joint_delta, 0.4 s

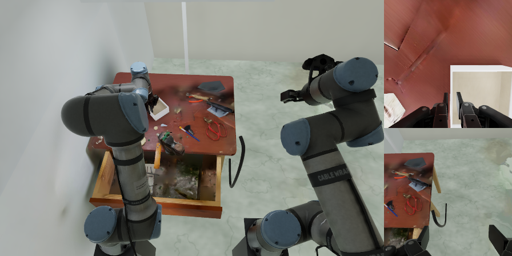R joints -73 -53 -112 -77 82 17, 374 -368 439, 50 0 -87, -2 -100 -2, 88. L joints -83 -120 -98 -53 90 -35, 634 248 41, 0 0 -100, 67 -74 0, 16. Camera -171 -31 1068, 56 3 -83, 3 -100 -2

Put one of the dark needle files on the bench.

L501571476453500502499
